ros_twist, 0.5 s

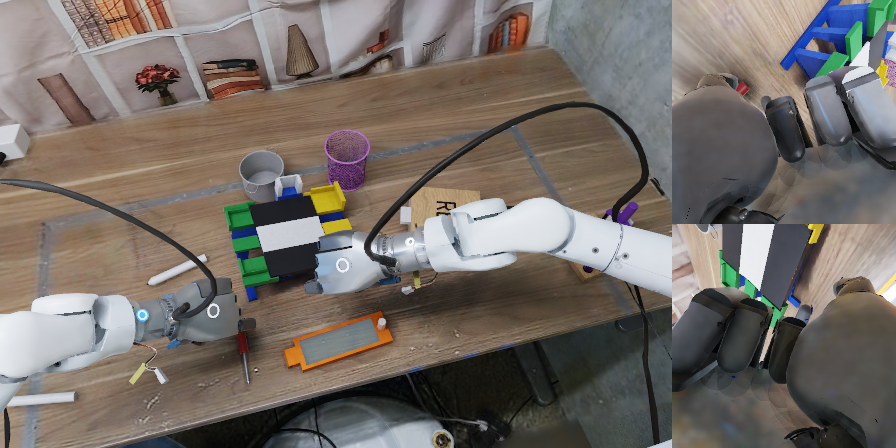R 426 -17 110, 41 2 -91, -31 -94 -16, 30, tips -35 -149 228, -30 -185 228, -10 -145 131, 11 -149 125, 27 -153 115. L 420 176 68, 36 4 -93, 20 -98 4, 35, tips -30 143 236, -29 186 235, -4 146 139, 19 148 135, 33 153 123. Camera 48 86 875, 53 -15 -83, -27 -96 0

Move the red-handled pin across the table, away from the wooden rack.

right_twist: {linear: {x: 0.000, y: 0.001, z: 0.000}, angular: {x: 0.00, y: 0.00, z: 0.00}}
right_gripper: {position: 0.032}
right_thumb: {thumb_x: 0.000, thumb_y: 0.000, thumb_z: 0.000}
right_index: {index_x: 0.000, index_y: 0.000, index_z: 0.000}
right_middle: {middle_x: 0.000, middle_y: 0.000, middle_z: 0.000}
right_ring: {ring_x: 0.000, ring_y: 0.000, ring_z: 0.000}
right_little: {little_x: 0.000, little_y: 0.000, little_z: 0.000}
left_twist: {linear: {x: -0.021, y: -0.019, z: -0.026}, angular: {x: 0.04, y: 0.07, z: -0.20}}
left_gripper: {position: 0.036}
left_thumb: {thumb_x: 0.000, thumb_y: 0.000, thumb_z: 0.000}
left_index: {index_x: 0.000, index_y: 0.000, index_z: 0.000}
left_middle: {middle_x: 0.000, middle_y: 0.000, middle_z: 0.000}
left_ring: {ring_x: 0.000, ring_y: 0.000, ring_z: 0.000}
left_little: {little_x: 0.000, little_y: 0.000, little_z: 0.000}
